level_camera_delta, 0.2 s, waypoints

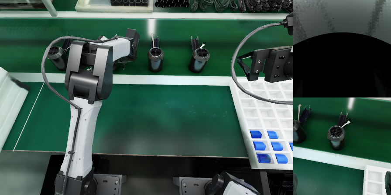R 283 289 259, -14 61 78, 98 0 18, 98. L -222 550 491, -82 48 32, 36 -1 93, 90. Camera 571, -1 89 45, 100 1 0

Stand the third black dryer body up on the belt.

R500500500500500500501 L502496498498502497499
